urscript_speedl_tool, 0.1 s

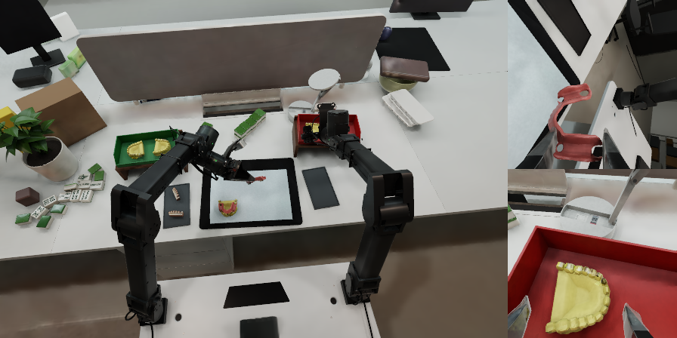R 228 755 654, -13 61 79, 99 1 15, 75. L -30 721 420, 84 51 -18, 40 -81 -43, 36. Camera 887, -1 84 54, 100 2 0

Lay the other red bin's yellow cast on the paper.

speedl(in_tool([-0.041, -0.003, 0.089, 0.00, 0.00, 0.00]), a=5) # right
rq_move(33) # right
speedl(in_tool([0.000, 0.000, 0.000, 0.00, 0.00, 0.00]), a=5) # left
rq_move(163) # left
